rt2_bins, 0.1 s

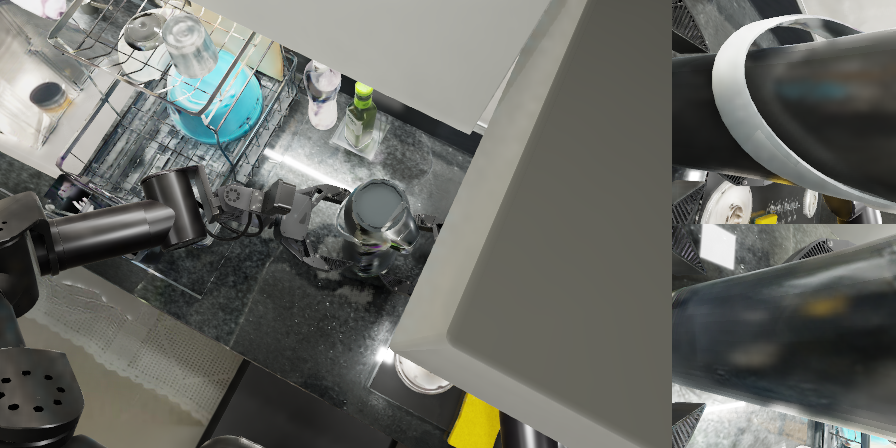R 436 26 60, -9 82 -57, 99 11 0, 103. L 424 69 112, 29 -89 -34, -95 -31 0, 103. Camera 216 15 1012, 22 12 -97, 47 -88 0

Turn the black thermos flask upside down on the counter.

0 128 130 127 128 128 128 0 128 126 127 128 128 128 0
